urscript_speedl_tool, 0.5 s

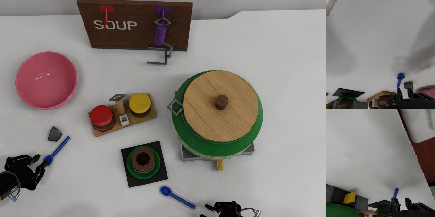R 100 993 81, -65 66 37, -49 0 -87, 19. L -285 989 195, 48 65 59, -77 -1 63, 19. Camera 1040, 0 95 31, 100 0 0

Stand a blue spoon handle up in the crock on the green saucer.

speedl(in_tool([0.000, 0.000, 0.005, 0.00, 0.00, 0.00]), a=5) # right
rq_move(178) # right
speedl(in_tool([0.007, 0.002, 0.001, -0.01, 0.01, -0.01]), a=5) # left
rq_move(179) # left
